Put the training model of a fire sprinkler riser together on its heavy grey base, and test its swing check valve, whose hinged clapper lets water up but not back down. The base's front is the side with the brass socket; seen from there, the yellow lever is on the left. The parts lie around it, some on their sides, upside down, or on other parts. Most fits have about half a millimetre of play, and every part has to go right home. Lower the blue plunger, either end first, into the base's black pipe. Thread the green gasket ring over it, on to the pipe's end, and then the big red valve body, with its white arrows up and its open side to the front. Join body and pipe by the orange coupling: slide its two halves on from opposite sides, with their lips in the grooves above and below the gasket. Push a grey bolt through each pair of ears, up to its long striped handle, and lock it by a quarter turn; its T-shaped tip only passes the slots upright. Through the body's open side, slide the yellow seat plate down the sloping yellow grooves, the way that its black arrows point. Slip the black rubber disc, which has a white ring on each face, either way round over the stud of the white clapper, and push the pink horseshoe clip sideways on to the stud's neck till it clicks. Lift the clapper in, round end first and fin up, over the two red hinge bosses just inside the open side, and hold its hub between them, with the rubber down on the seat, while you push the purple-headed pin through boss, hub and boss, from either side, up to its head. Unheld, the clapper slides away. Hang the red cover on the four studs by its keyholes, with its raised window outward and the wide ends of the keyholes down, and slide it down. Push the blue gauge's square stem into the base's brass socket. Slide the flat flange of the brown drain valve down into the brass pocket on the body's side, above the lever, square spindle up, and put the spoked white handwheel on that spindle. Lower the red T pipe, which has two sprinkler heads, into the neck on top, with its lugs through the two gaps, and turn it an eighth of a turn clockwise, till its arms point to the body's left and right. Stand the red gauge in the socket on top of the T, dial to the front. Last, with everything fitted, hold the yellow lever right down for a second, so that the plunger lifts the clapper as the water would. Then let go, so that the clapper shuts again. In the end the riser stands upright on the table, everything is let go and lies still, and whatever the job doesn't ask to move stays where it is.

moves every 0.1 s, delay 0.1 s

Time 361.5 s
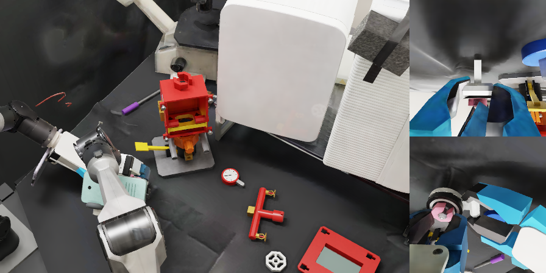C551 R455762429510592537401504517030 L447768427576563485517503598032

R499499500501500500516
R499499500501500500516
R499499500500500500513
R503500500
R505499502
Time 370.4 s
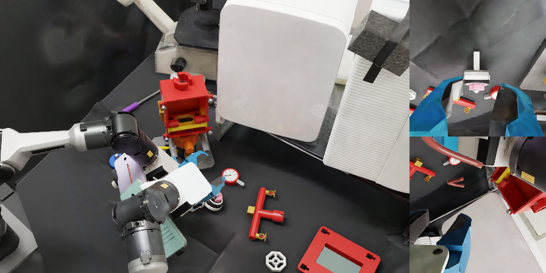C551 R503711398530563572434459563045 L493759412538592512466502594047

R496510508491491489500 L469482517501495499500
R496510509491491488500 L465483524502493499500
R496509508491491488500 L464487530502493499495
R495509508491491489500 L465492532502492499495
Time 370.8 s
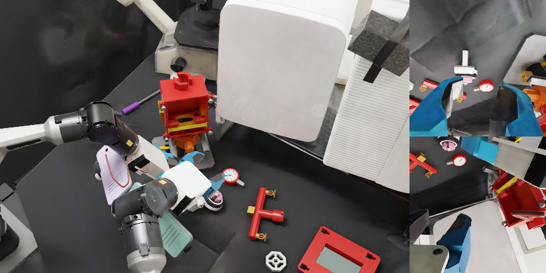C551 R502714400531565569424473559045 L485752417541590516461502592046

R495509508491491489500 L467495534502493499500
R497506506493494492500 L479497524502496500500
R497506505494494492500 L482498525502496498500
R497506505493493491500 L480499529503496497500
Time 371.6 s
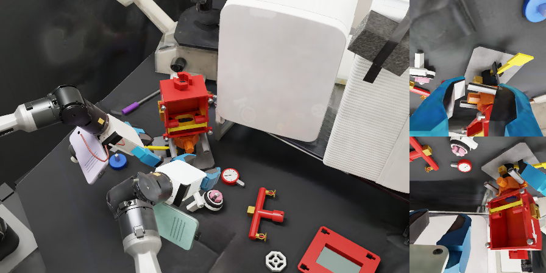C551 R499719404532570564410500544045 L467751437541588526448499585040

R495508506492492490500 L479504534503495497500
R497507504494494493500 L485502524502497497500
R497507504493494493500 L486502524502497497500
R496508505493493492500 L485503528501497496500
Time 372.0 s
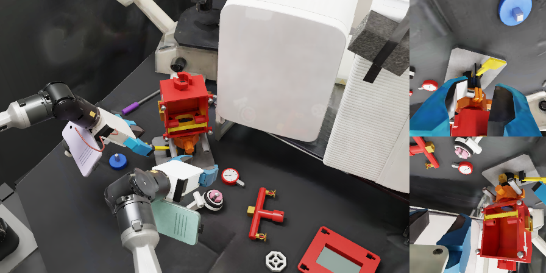C551 R498721406532571563407511536045 L461753447541586530443498582037

R495509506492492490500 L482504534502496496500
R496507504493494493500 L487503525502498497500
R497507504493494492500 L488503525502498497500
R497508505493493492500 L486504528501497497500
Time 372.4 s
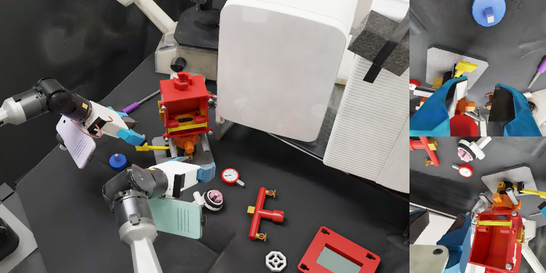C551 R497723407533572561406520527045 L456755456541585533440498580037

R495510505492492491500 L483506534501496496500
R496507504494494493500 L488505525501497497500
R496507504494493493500 L489509526501498498500
R496507504493493492500 L487512529501498498500
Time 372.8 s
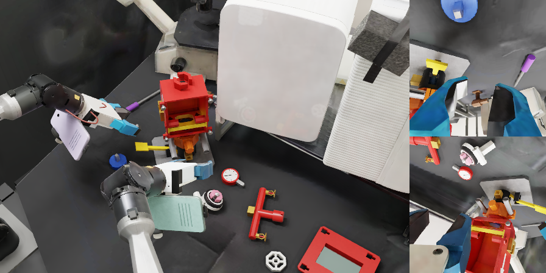C551 R495725409534574559406531515045 L450756467543582537437499577037

R495509505492491490500 L484515535500497498500
R496507504494494493500 L488512526
R496507504493494493500 L489512526500498498500
R496508504493493492500 L488513530500498498500
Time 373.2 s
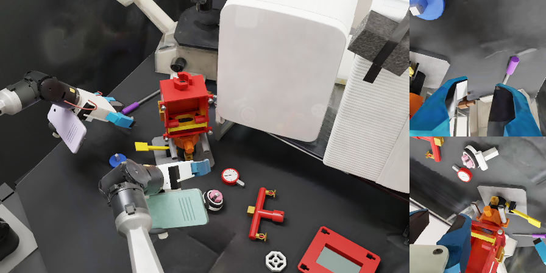C551 R494727410534575557408539504045 L445759476543581539434499575037

R495510504492491490500 L486515536501498498500
R497508503494494493500 L489512527
R496509502493494493496 L491510529501498498500
R496510503492493492500 L490509533
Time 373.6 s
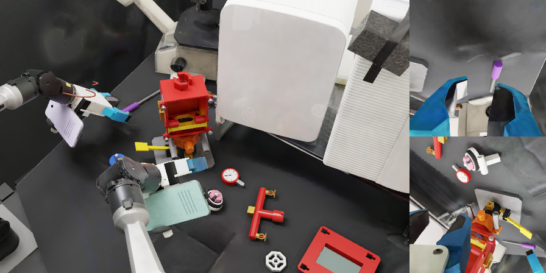C551 R492729411535576555412547492044 L441764486543581540433499574037

R495510503491491491500 L487511539500498498500
R497507502494494493500 L490508530
R496509503493492492500 L496504517
R494513503490489489500 L501501507
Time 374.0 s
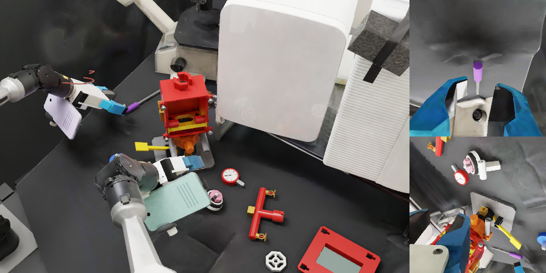C551 R490732413536577553418553479042 L437767495542581541431499573037

R492517504488486486500 L503500503
R491517504487485486500 L503500503
R492516504487485486500 L502500503
R493516503487485486500 L501500502
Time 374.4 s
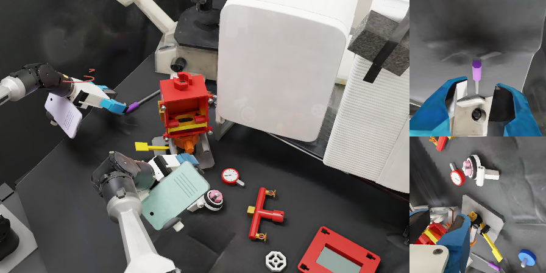C551 R488736414538578550430559460042 L438767495543580541431500573037

R493517502487484486500
R493517501487484486500
R493518501487485486495
R494518501486485486495
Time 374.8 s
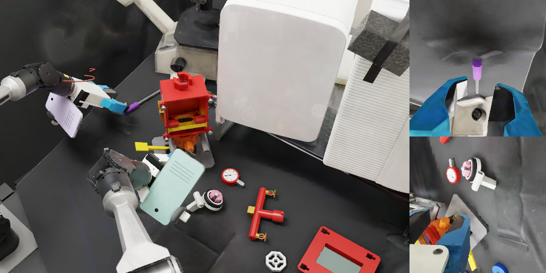C551 R484742415540580546452561437040 L438767496544580541431500573037

R495518500486485486500
R495518499486485486500
R496518498486485486500
R496518498486485486500
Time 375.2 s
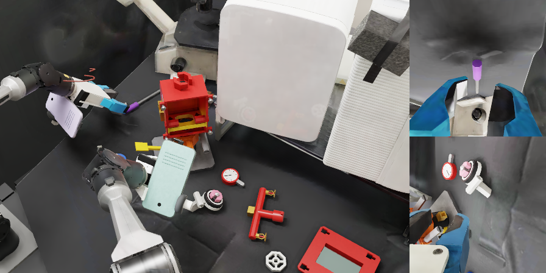C551 R482748416542580542472556422038 L438767496544580541431500573037

R497518498486485486500
R498518497486485486500
R499519496486485486500
R500519496485485487500
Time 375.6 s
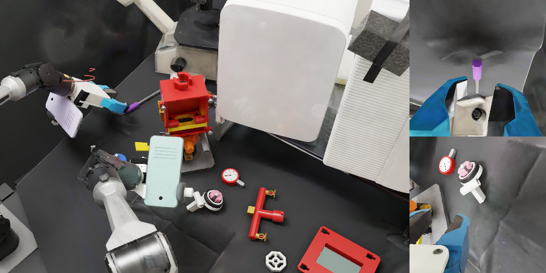C551 R481753416546580538496545411038 L438767496544580541431500573037

R502520495485485487500
R504520494484486486500
R506520493484486486500
R507521492484487486500
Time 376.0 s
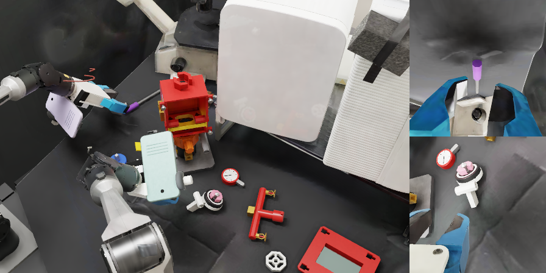C551 R480760415550580534519529406038 L438767496544580541431500573037

R507515493489492490500
R509512492492496492500
R512510491493498494500
R513511490493499494500
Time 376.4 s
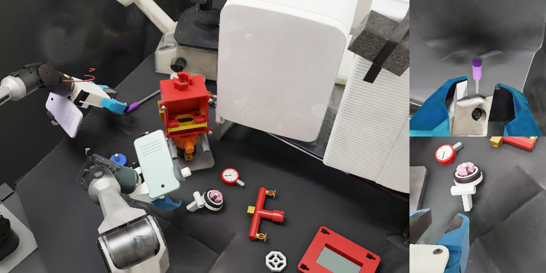C551 R481764414553579532532516407038 L438767496544580541431500573037

R513511490493500494500
R513511491494501495500
R513510491494501495500
R514510490494501495500
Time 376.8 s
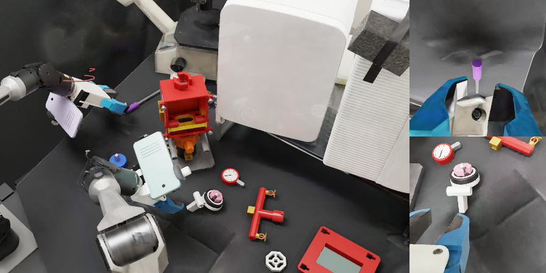C551 R483766413555578530536509407038 L438767496544580541431500573037

R514510490495501495500
R512508491496502496500
R510506493497503497500
R508504495498503498500
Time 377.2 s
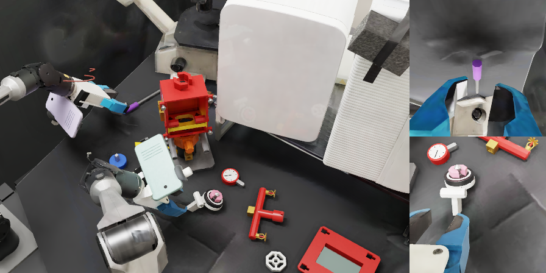C551 R485768411557577528538506408038 L438767496544580541431500573037

R507503495498503498500
R507503495498503498500
R507503495498503498500
R506502496498502499500
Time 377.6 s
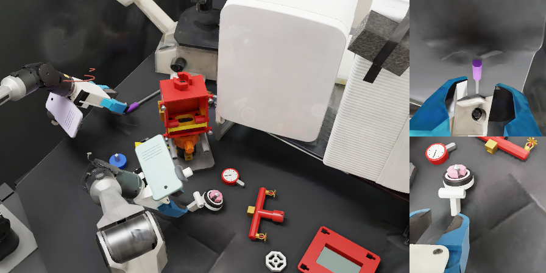C551 R485768411558577527537505407038 L438767496544580541431500573037

R504501497
R502500498
hold
hold
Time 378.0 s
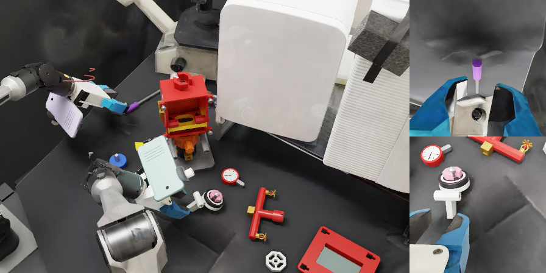C551 R487769410559577525536503407038 L438767496544580541431500573037

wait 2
R504506501500501500500
R508511503499501499500
R508512503
R507512505500500499500
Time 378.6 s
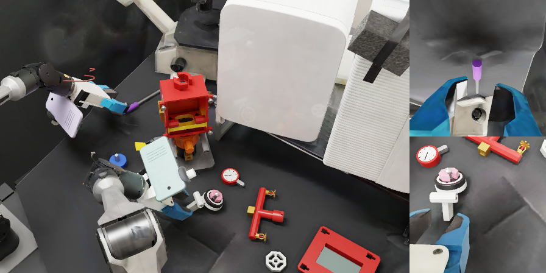C551 R489771409560577522534500406038 L438767496544580541431500573037

R505511506
R505511506500500500500
R505510505
R504509505
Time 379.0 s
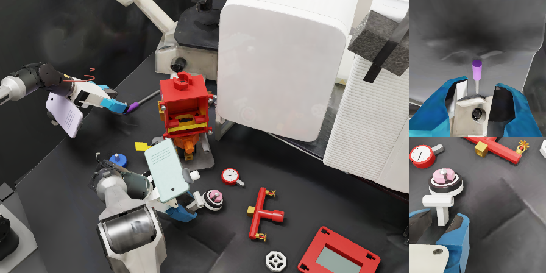C551 R491773410561576521533499406038 L438767496544580541431500573037

R503508506
R503508506
R502507505
R500505504
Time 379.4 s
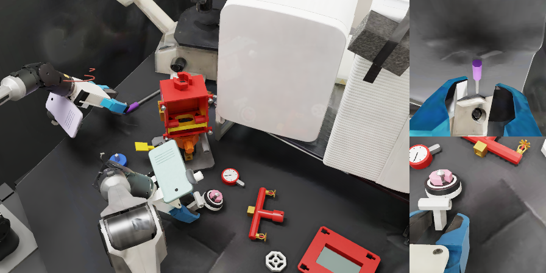C551 R493775411561576521533499406038 L438767496544580541431500573037

R499504503
R499503503
R498503503
R498503503
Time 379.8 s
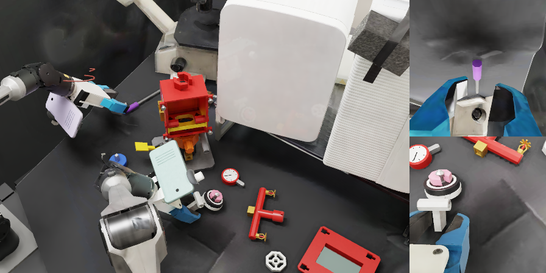C551 R493776411561576521533499406038 L438767496544580541431500573037

R499502502
R499502501
R499502501
hold
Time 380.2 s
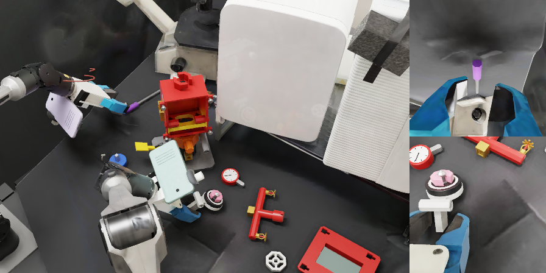C551 R493776411561576522534500406038 L438767496544580541431500573037

hold
R499501500500500500462
R499501500500500500462
R500501498499500499478
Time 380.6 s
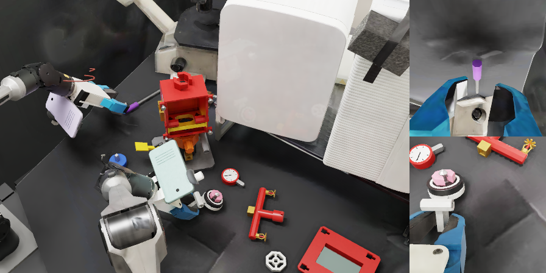C551 R493776412560576523535501406010 L438767496544580541431500573037

R501500498499500499491
R501500498499500499491
R501500498499500499491
R501486498
R501471498
R495466486502500502491
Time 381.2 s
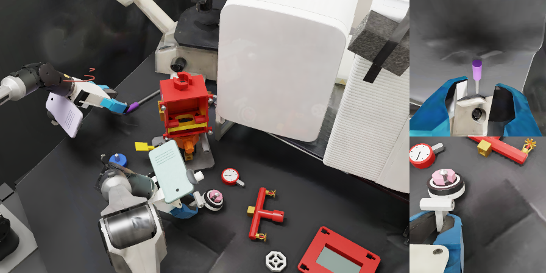C551 R493776411561577521535498406010 L438767496544580541431500573037

R490462477507500504491
R491469479508501504491
R493478481511503508491
R493482484515506512491
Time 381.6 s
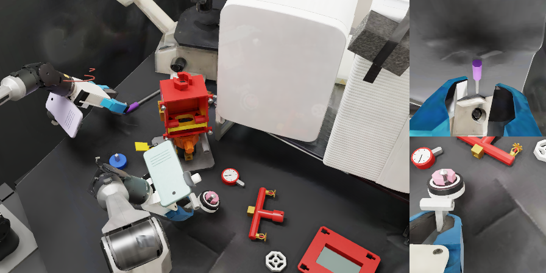C551 R490768404557578526536505407010 L438767496544580541431500573037

R494484492519508515491
R492484502521508516491
R491484511522508517491
R492483517522507517491
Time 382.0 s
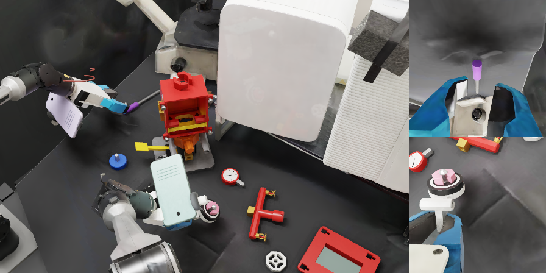C551 R489766400549580534524526406010 L438767496544580541431500573037

R494480521522508517491
R496478523522508517491
R497476524522508518491
R496475524521508518491
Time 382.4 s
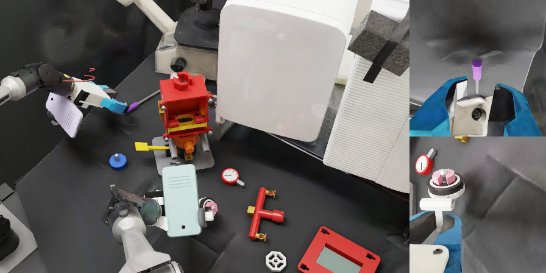C551 R488764403540580544510545411010 L438767496544580541431500573037

R496473525521508518491
R495471526521508518491
R495468526521507518491
R495467526521507519491
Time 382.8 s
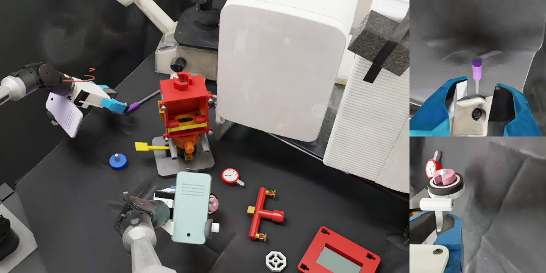C551 R489761408533577555490560421010 L438767496544580541431500573037

R495465525521507519491
R495463524521506520491
R495461523520506520491
R495459523520505520491
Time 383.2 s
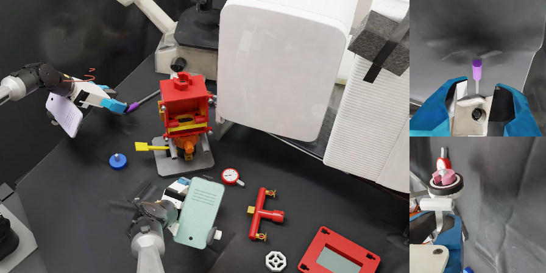C551 R489755414524571566467570437010 L438767496544580541431500573037

R495457522520505520491
R495456521520505521491
R495454520520504521491
R495453518520504521491
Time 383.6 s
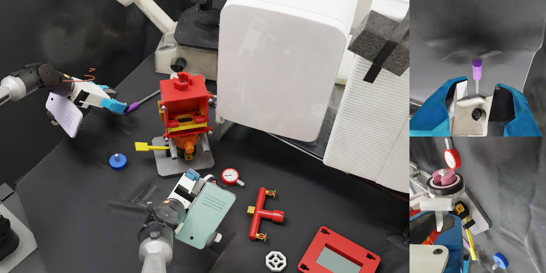C551 R490748419516563576447570453010 L438767496544580541431500573037

R494452516519503521491
R494450515519502522491
R495449513519502522491
R495448512519501522491
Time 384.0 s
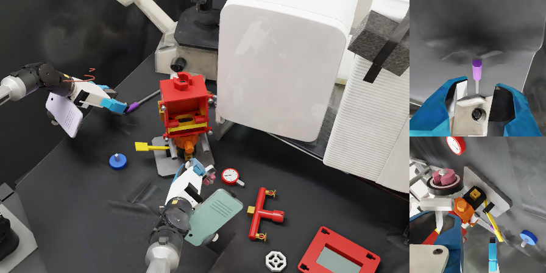C551 R491741422510555583432564466010 L438767496544580541431500573037

R494446511519501523491
R494446509518500524491
R494445507518499523491
R493445505518498523491
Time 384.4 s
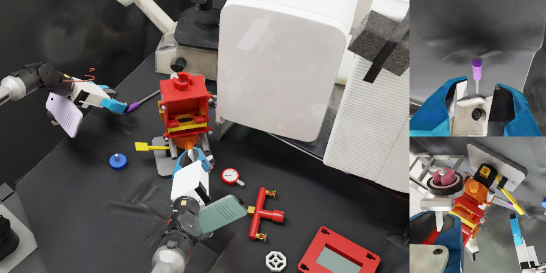C551 R492731425502542591414547480010 L438767496544580541431500573037

R493445503517497523491
R493444502517497523491
R494445502516496523491
R494445502516495522491
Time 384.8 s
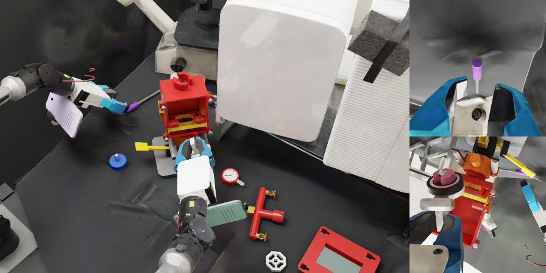C551 R493722426494529596404526486010 L438767496544580541431500573037

R493450509515495522491
R493455517514495522491
R494463519512496515491
R496467516511498508491
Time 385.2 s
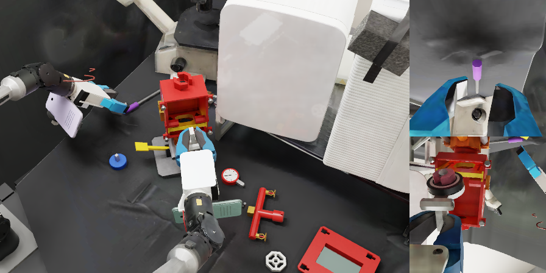C551 R492717430486519597401505485010 L438767496544580541431500573037

R495471512510499503491
R494472511509498500491
R493472510509498500491
R494472510509498500491
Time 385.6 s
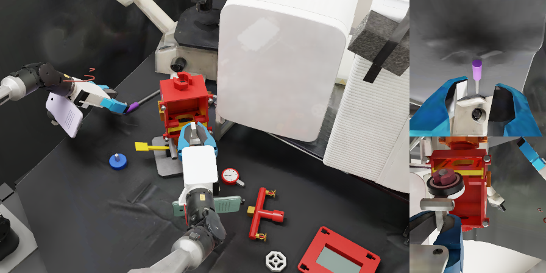C551 R492718433486518597401503486010 L438767496544580541431500573037

R493472510509498500491
R494470507509498500491
R495468505509498500491
R495467503509498500491
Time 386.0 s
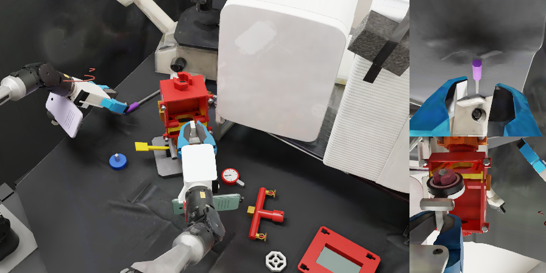C551 R492719435486518597401502486010 L438767496544580541431500573037

R495467503509498500491
R495467502509498500491
R495467502509498500491
R495472501507499500491
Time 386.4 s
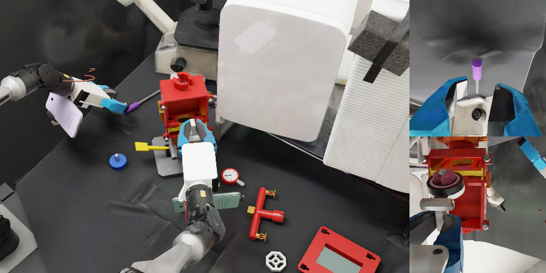C551 R492717436486516598401503485010 L438767496544580541431500573037

R496481500505499499491
R498489499503500499491
R500494499
R500497499
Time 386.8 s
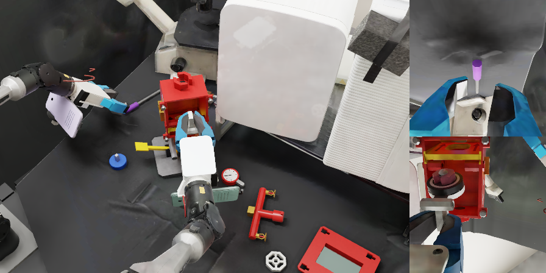C551 R491712436485511598401504484010 L438767496544580541431500573037

hold
hold
hold
R501502500
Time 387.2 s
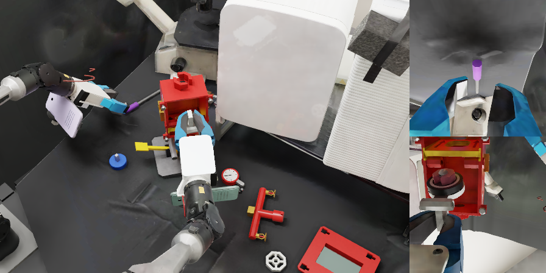C551 R491711436485510598401504484010 L438767496544580541431500573037

R501502500
R501502500
R501502500
R501502500
R501502500
R501502500
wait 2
R499502505500498501491
R497502510500497502491
R495502515500495502491
R492502516500494502491
R490504518500495502491
R490507520500496502491
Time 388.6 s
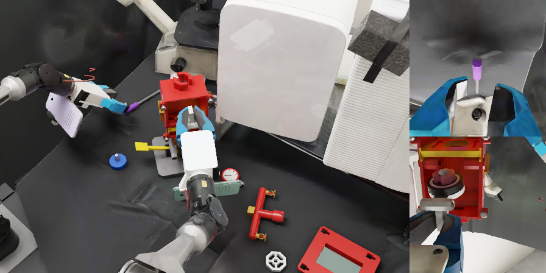C551 R491711441482510598402503482010 L438767496544580541431500573037

R490509522
R491509522
R492507521
R494506519
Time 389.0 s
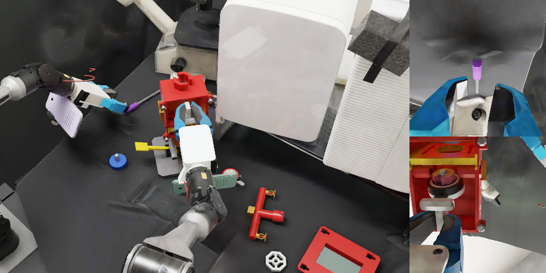C551 R488715447480511597402502480010 L438767496544580541431500573037

R495504516
R497502511
R497502509
R497503509
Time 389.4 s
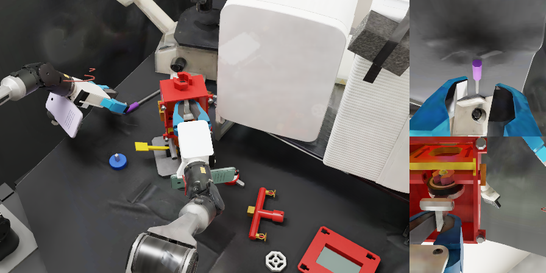C551 R487716452480511597402502480010 L438767496544580541431500573037

R496504509
R496504509
R496504510
R497503508
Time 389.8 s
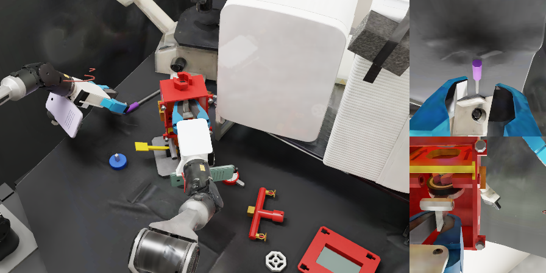C551 R487718454480511597402502480010 L438767496544580541431500573037

R498502505
R498501503
R498500502
R498500502
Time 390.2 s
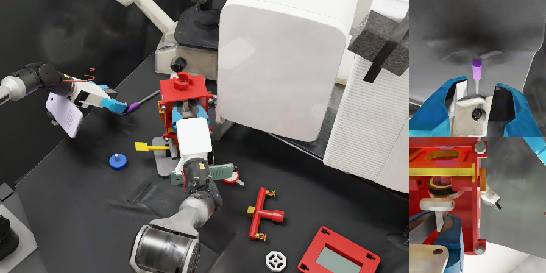C551 R487718455480511597402502480010 L438767496544580541431500573037

R498500502
R498500501
R498499500
R498497500
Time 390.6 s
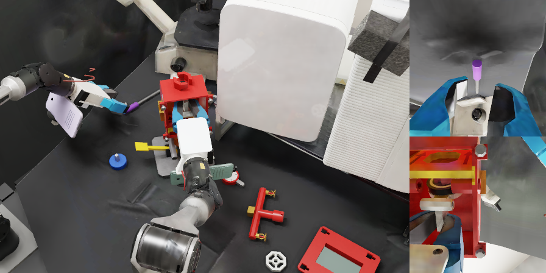C551 R487719456480511597402501480010 L438767496544580541431500573037

R499497500
hold
hold
hold
